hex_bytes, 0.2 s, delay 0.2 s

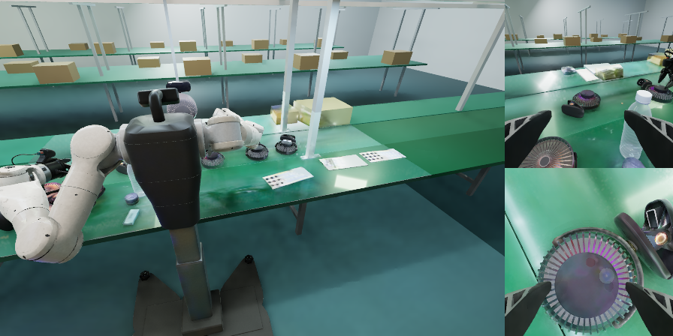R -244 733 1298, -34 94 8, 23 0 97, 82. L -739 531 850, 13 26 96, 99 -1 -13, 82. Camera 813, 0 55 84, 100 -1 0

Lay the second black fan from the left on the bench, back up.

8037FE85D800800800000800800800800800800000
